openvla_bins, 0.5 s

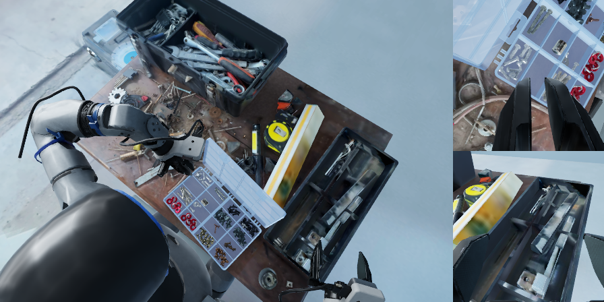R 234 207 497, 25 -79 56, 96 27 -5, 82. L -91 48 604, 44 56 70, -22 82 -53, 11. Camera 680, 0 -32 -95

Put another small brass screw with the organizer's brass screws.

128 128 128 128 128 128 255 119 89 156 143 114 88 31
